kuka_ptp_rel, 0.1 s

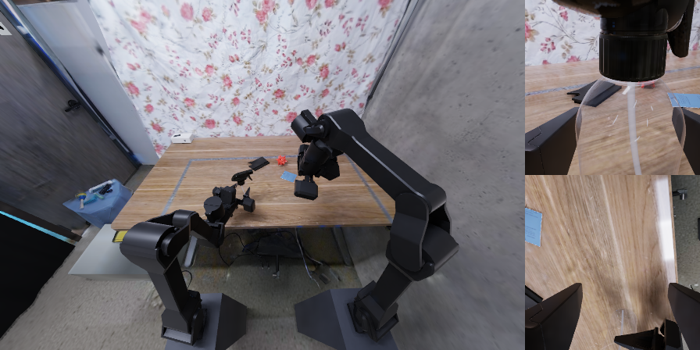R joints 24 105 115 -86 0 127, 346 -96 236, 22 10 -97, -95 24 -19, 55. L joints -11 110 29 79 13 1, 426 126 114, 91 -41 -5, -41 -91 0, 55. Camera 8 37 621, 70 -1 -72, -3 -100 -2

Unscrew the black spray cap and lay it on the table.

R: GRIP(55.5)
L: PTP_REL {A1 -0.02, A2 -0.64, A3 -0.10, A4 -0.50, A5 -0.02, A6 0.00}
L: GRIP(15.0)
